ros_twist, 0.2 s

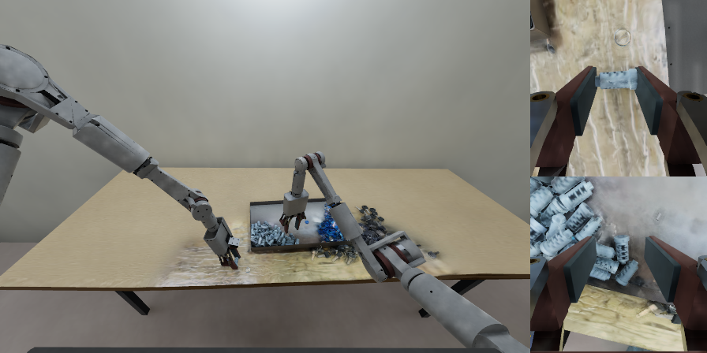R 593 -111 59, 0 0 -100, 37 -93 0, 43. L 460 107 42, -3 -27 -96, -99 12 0, 33. Base. Head 0 36. Camera 109 0 679, 81 0 -59, 0 -100 0

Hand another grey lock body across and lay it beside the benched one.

right_twist: {linear: {x: 0.008, y: 0.001, z: -0.013}, angular: {x: 0.01, y: 0.01, z: 0.01}}
right_gripper: {position: 0.043}
left_twist: {linear: {x: -0.001, y: 0.007, z: -0.002}, angular: {x: 0.04, y: -0.01, z: 0.00}}
left_gripper: {position: 0.000}
cmd_vel: {linear: {x: 0.000, y: 0.000}, angular: {z: 0.00}}
head: {pan: 0.00, tilt: 0.00}
